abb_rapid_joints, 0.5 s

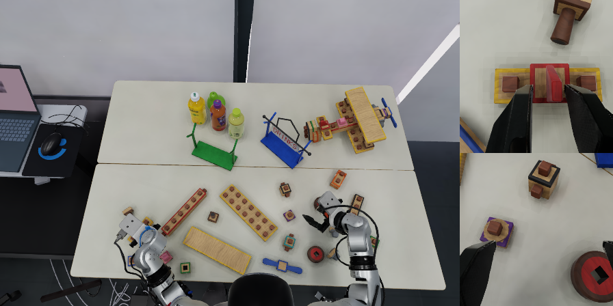R joints -26 -47 2 6 16 36 55, 326 -205 78, 54 53 -65, 70 -71 -1, 81. L joints -23 20 44 -12 -64 73 69, 249 364 51, 35 53 -77, 83 -56 0, 23. Camera 41 49 1048, 44 2 -90, 2 -100 -2
T_ROB_R: MoveAbsJ [-26.2,-47.0,2.1,5.7,15.7,36.3,55.5], vmax, fine, tool0;
T_ROB_R: g_MoveTo 81.2;
T_ROB_L: MoveAbsJ [-22.7,20.4,44.2,-12.5,-64.4,73.0,69.1], vmax, fine, tool0;
T_ROB_L: g_MoveTo 22.7;

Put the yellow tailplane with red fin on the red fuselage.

T_ROB_R: g_MoveTo 81.4;
T_ROB_L: MoveAbsJ [-25.7,17.6,53.6,-23.8,-85.9,86.0,86.1], vmax, fine, tool0;
T_ROB_L: g_MoveTo 44.0;
